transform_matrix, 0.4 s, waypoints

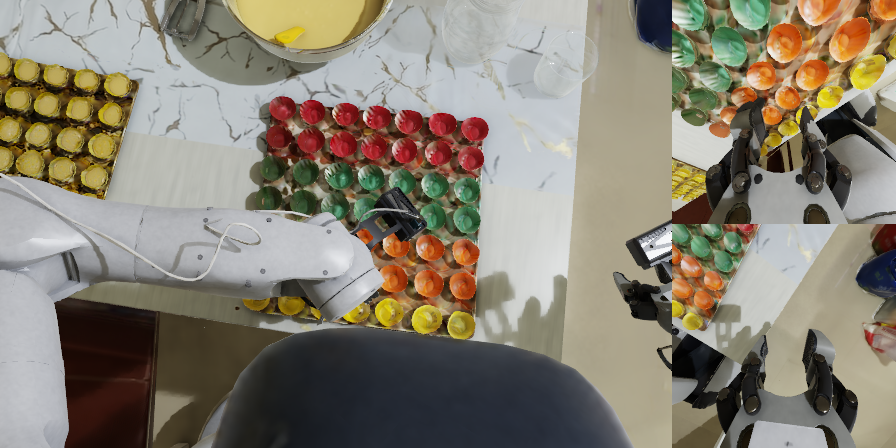R 349 -352 152, 52 29 -81, 56 -82 7, 52. L 301 17 73, 13 -13 -98, -69 -72 0, 44. Camera 184 29 980, 19 3 -98, 15 -99 0
right matrix: 0.643 0.565 0.518 0.349 0.490 -0.822 0.290 -0.352 0.589 0.067 -0.805 0.152; gripper: 0.052
left matrix: 0.709 -0.693 0.132 0.301 -0.681 -0.721 -0.129 0.017 0.185 0.001 -0.983 0.073; gripper: 0.044

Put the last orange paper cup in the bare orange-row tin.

right matrix: 0.643 0.565 0.518 0.348 0.490 -0.822 0.289 -0.352 0.589 0.068 -0.805 0.152
left matrix: 0.720 -0.662 0.209 0.330 -0.642 -0.749 -0.163 0.094 0.265 -0.016 -0.964 0.108; gripper: 0.049
